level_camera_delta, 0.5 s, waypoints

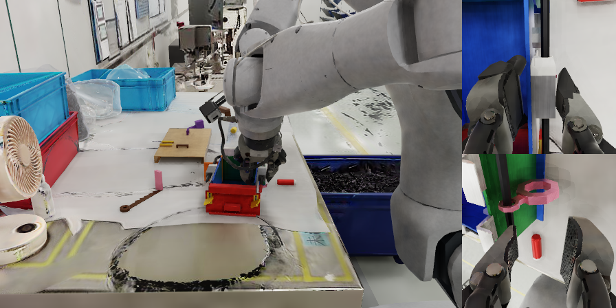R 48 345 847, -6 86 -51, 10 52 85, 36. L 60 344 734, 6 87 50, 99 0 -12, 22. Camera 400, 0 38 93, 100 0 0

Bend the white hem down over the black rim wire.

R498500494501499499501 L500500500500500499478
